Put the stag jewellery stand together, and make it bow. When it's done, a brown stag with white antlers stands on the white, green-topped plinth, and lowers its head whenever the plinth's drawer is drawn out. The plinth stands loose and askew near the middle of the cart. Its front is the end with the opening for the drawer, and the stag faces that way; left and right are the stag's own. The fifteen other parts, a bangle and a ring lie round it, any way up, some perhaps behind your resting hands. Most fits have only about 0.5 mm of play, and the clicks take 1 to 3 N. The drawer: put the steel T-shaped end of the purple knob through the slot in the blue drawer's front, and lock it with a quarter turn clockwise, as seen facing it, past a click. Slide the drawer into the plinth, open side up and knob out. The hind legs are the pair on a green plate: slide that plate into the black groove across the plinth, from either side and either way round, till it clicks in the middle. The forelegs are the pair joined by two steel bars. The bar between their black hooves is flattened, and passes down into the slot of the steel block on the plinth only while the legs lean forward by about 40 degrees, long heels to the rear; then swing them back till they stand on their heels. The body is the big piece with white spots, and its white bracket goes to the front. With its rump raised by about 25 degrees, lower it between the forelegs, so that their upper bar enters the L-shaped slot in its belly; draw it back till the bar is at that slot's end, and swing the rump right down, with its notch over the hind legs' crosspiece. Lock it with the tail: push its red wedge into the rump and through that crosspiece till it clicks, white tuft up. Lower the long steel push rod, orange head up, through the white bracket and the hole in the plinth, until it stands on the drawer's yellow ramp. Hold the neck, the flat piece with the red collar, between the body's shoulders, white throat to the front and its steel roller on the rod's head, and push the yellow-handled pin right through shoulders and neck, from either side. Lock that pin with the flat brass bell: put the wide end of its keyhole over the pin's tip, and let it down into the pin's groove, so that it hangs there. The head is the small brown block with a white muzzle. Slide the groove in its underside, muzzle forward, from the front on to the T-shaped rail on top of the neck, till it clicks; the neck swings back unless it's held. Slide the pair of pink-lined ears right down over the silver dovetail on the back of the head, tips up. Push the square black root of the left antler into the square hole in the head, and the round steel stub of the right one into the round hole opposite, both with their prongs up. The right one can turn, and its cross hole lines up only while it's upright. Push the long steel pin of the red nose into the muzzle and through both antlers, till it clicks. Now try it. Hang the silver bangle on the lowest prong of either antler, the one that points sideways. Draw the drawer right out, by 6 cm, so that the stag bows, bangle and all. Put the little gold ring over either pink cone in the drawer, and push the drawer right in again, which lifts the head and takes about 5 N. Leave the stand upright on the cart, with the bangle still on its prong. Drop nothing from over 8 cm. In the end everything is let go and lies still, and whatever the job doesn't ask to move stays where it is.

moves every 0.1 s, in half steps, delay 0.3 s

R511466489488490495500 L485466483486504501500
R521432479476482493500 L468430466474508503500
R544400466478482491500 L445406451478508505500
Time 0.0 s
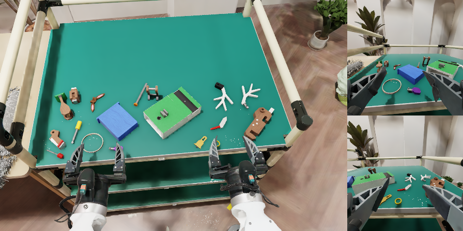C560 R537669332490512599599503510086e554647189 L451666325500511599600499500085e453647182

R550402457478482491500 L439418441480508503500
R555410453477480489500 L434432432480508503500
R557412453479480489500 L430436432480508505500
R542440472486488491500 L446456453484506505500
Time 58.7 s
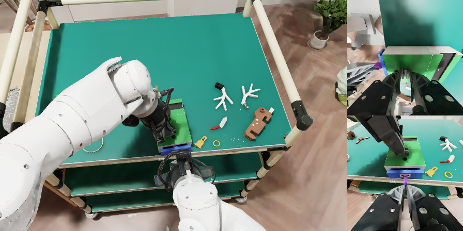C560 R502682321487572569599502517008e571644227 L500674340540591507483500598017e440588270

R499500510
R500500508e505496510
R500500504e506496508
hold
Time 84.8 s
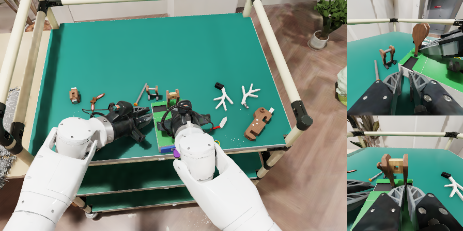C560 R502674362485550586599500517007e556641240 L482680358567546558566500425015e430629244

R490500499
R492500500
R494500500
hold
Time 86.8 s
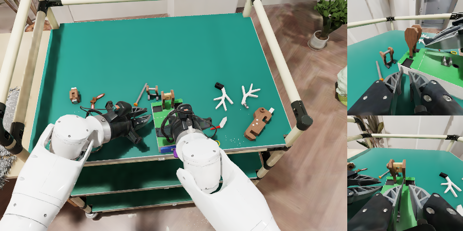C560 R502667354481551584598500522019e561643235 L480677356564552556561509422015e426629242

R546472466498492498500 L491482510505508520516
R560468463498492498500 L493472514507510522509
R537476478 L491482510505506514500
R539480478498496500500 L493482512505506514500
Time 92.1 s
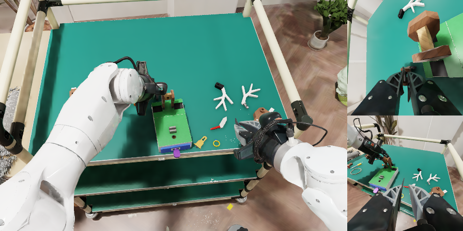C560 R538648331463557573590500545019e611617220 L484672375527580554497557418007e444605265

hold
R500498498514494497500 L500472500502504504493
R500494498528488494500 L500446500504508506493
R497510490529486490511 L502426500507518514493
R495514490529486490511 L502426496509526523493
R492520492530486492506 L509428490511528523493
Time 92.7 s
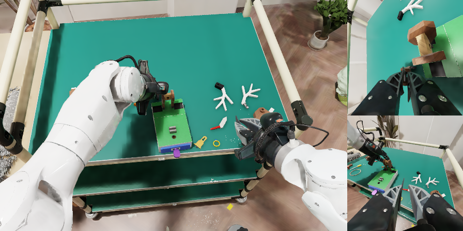C560 R538646332462551577588495547019e612616219 L485669375527580554495557418007e443605266

R496524496530488492500 L511434489513528523493
R494530496529488490510 L515446483511528523493
R492528498529488490510 L517450479511528523493
R490532499528488492506 L519456475511528525493
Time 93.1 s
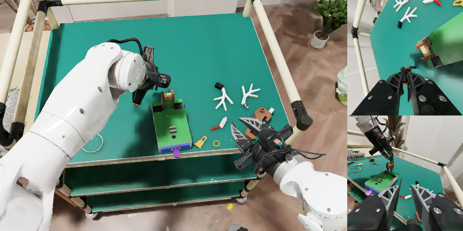C560 R537646331457534584582477552029e614613215 L486655373524581554472559424007e437599266

R490532501528488492500 L519462473511526525493
R490532503528488492509 L526468469511528523493
R490528505530488492509 L526472467509528523493
R492528508530488492505 L526480467509528523493
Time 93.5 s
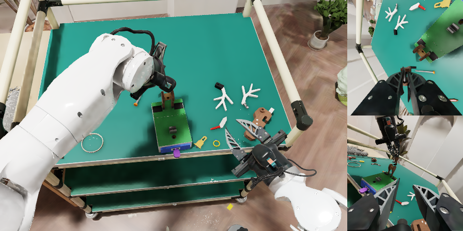C560 R534650331450517585575459552039e612616214 L490646369521581555448557437007e433595267

R492528508531488490500 L528482465511528523493
R491524510531490490500 L528490461511526525493
R491520510530490492500 L532492462511528525493
R491518512530488492500 L532496460509528523493
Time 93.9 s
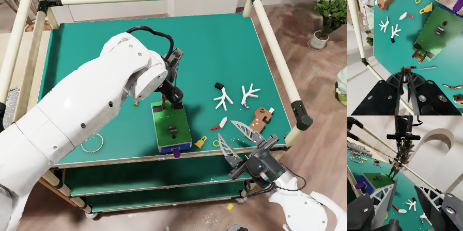C560 R531654331442500581566442547048e607623216 L496641362519580557427551453007e430592267

R493516512530488492500 L530498460509528523493
R497510512526492493500 L530504462509528525493
R499508510520494493500 L532506460509528525493
R500504508510498497500 L534510460511528523493
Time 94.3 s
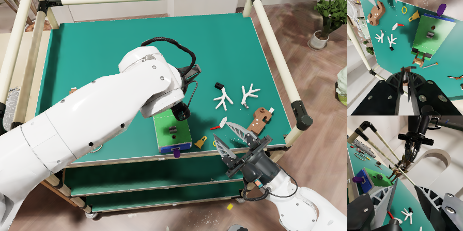C560 R528656332434485573558428538048e600629220 L502639354517579559412539473007e429589267

R502504506 L536512460511528523493e508504502
L534516460509528523493
L536518458507528522493
L530520462509528525493
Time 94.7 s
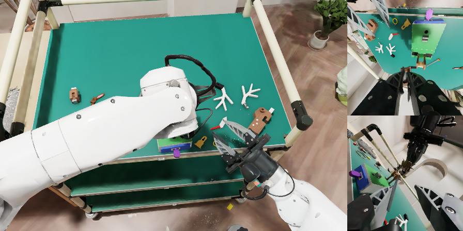C560 R528657333431478569555422530048e596632225 L508641347515577562403524493007e430588267

L530518466511528523493
L528520467509528523493
L526520469509528525493
L523520475509528523493
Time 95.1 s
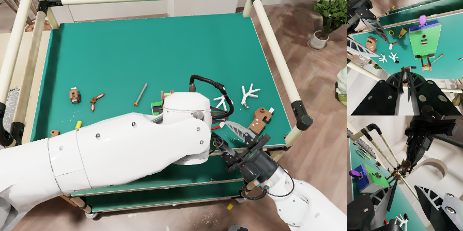C560 R528657334431478569555422530048e596632225 L514644340514575564401507514007e432587268

L519520479507526520493
L511514485505516514493
L511510489505514512493
L509512490505516512493
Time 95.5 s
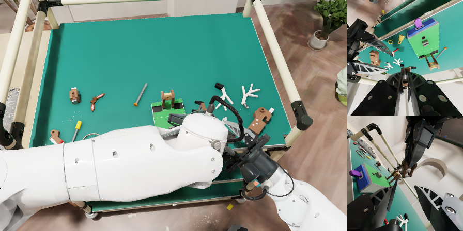C560 R528658334431478569555422530048e595632225 L519648334515574566406489533007e435586269

Re508492506 L509512488503518512493
Re508492506 L506508492503512510493
L506508494505514512493
L504512494505518514493
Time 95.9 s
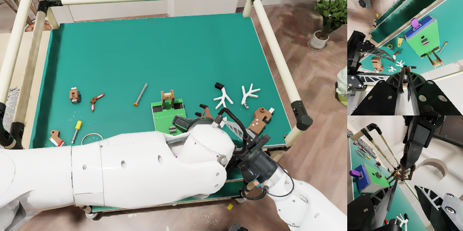C560 R528657333431478569555422530048e596632225 L520651332515573567412479543007e436585269

L502514494505518514493
L502506496504510508493
L502502496
hold
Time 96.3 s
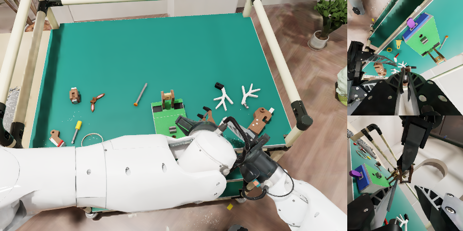C560 R527657334431478569554422530048e596632225 L521653332516571568420469551007e437584270

hold
hold
hold
hold
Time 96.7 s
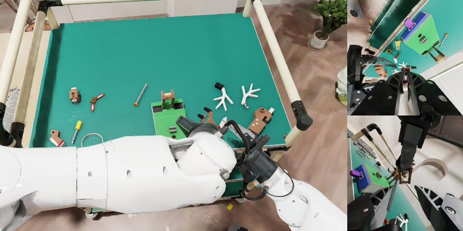C560 R528658333431478569555422530048e596632226 L521653331516571568422466553007e437583270

hold
R489496509
R481494517
R479494515
R483496511
R485496511
R485496511
R490498507
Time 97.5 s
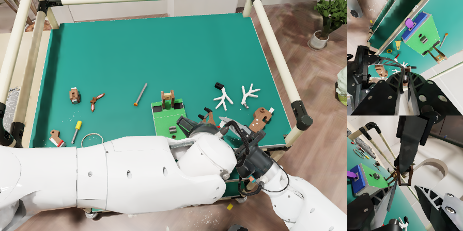C560 R525657336431478569555422530048e595632227 L521653331516571568422467553007e437583270

R490498507
R489498509
R487496509
R492500506500498500460
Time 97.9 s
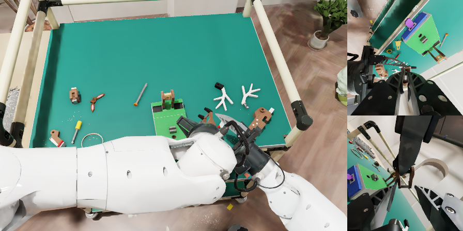C560 R523656338431478569555422530048e593633229 L521653331516571568422467553007e437583270

R496500500500498500460
R498500500500500500466
R498500500500500500467
R498500500500500500467
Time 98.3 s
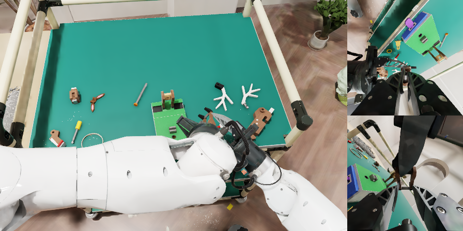C560 R521656340430478568554422531034e592633230 L521653331516571568422466553007e437583270

R498500498
R500500498
R500500500
hold
L500500500500500500514
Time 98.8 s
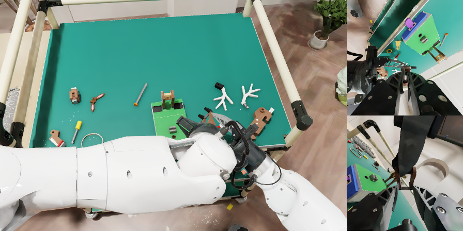C560 R521656340430478569554422530034e592633230 L521653331516571569422466553007e437583270

R500500498 L500500500500500500513
R500498500 L500500500500500500510
hold
hold
hold
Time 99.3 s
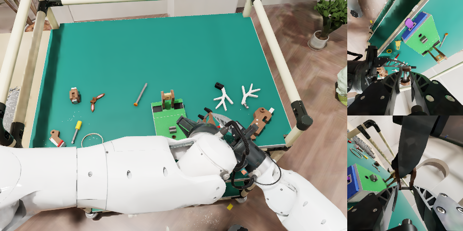C560 R521656340430479568554422531034e592633230 L521653331516571568422466553019e437583270

L497488490494494496500
L493474480490490491500
L491470487487484485500
L486478497483478479500
L480486505481474479500
L473494509481474479500
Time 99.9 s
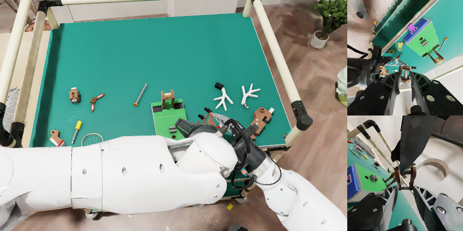C560 R521656340430479568554422531034e592633230 L521651328516574565418473551019e435582269

R498496500489496509490 L469498516481476479500
R496492500481494519490 L463504518479476479500
R490490497477492523490 L459506522479474479500
R486494495475492525490 L457510526481474481500
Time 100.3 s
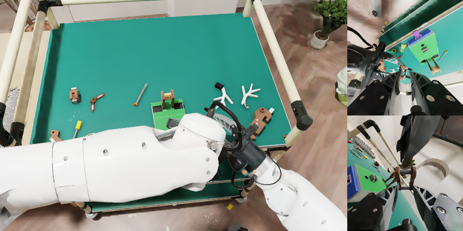C560 R521655340430479569555423532034e592633230 L517649328517580557408492539019e431583268

R482496497475492525490 L454512528481474479500
R476498495475490525490 L452516529479474479500
R474500495475490525490 L450518531479474481500
R470502494477492525490 L450520533479474481500
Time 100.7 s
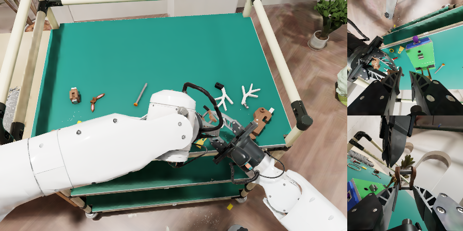C560 R520653340431478569566441547034e593633230 L510650332520586548403511522019e426586266

R470506496475496521490 L448522533479474479500
R470510496471498518490 L446522533479474479500
R474510495469506512490 L448524533481474481500
R476512495468512508490 L450524533481474481500
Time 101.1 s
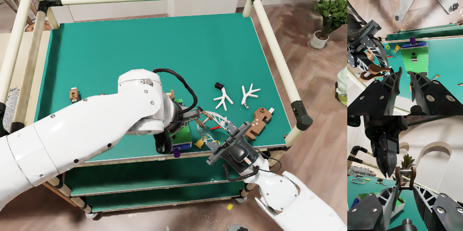C560 R516653340431478569572463559034e592633231 L501654337526589538404527502019e422588264

R476508493470516508490 L452524531479474479500
R478506495470516508490 L452522533479474479500
R476508493469518512490 L456522530479474481500
R474506495473520513490 L463522526479474481500
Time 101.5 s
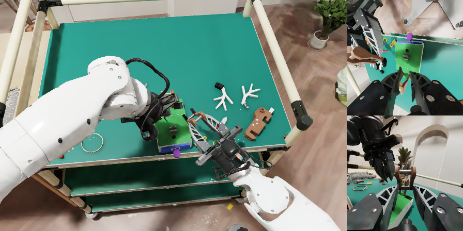C560 R511655340438489578578484560034e592634228 L492658343533589530410540481019e421591263

R468512492478522505490 L467520524479476481500
R468514494482526499490 L469518522479476481500
R466518492488526497490 L477514517483476483500
R466518492492522498490 L483512511485480485500
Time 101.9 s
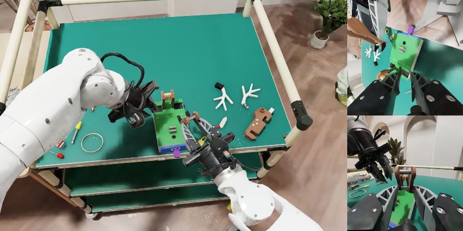C560 R507657340451502587587501549034e590636225 L484662349542588523422548459019e423594263

R474520495494518498490 L490510507489486487500
R482518495496512498490e460518492 L492506506492490494500
R488518495500510498490e464516490 L496504502492492494500
R494520498504514498490 L500502502492492492500
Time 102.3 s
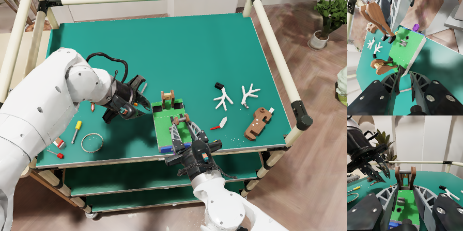C560 R502659340468509594595502532034e580642224 L480665352549585519435551443019e426596264

R494520498504514500490 L496504502492490492500
R488522495504512500490 L496504502490490493500
R490520495504512500490 L496504502490490493500
R492516496502506500490 L500502502496494496500
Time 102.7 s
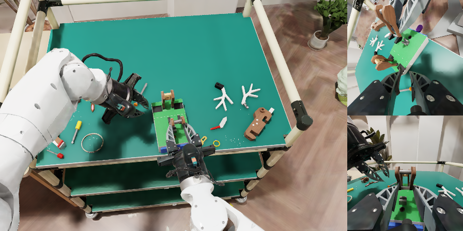C560 R500661340477508597597501523034e573645223 L479665352553583518442551436019e428597265

R496510498
R498506498
R496504498
R496504498
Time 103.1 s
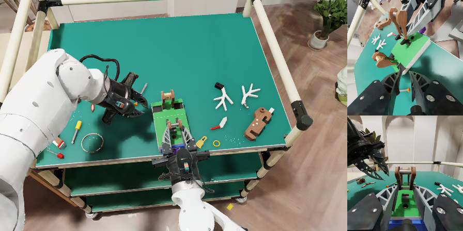C560 R499663339483505598599501517034e568646223 L479665353555582517447550431019e430597265

R496504498
hold
hold
hold
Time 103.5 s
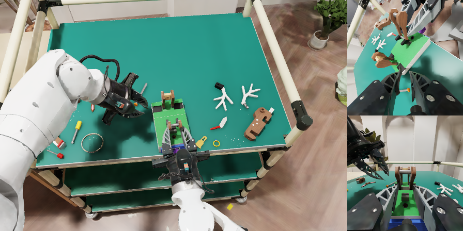C560 R499664339483505598599501517034e568646223 L479665353555582517447550431019e430598265

hold
R502504500
R502510502
R500512502502498500490
R500512502
R502508500
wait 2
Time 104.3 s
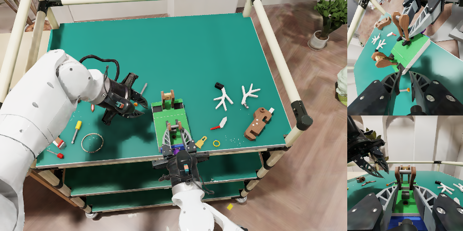C560 R499666339482504598598501518034e567646223 L479665353555582517447550431019e429598265

hold
R498504500
R498508500
R500512500
R500512502
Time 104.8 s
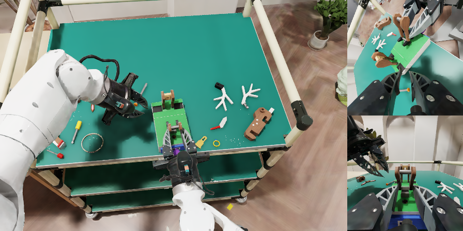C560 R499667339482504598598501518034e567646223 L479665353555582517447550431019e429598265

R500514502
R500516500
R500512500
R500510500
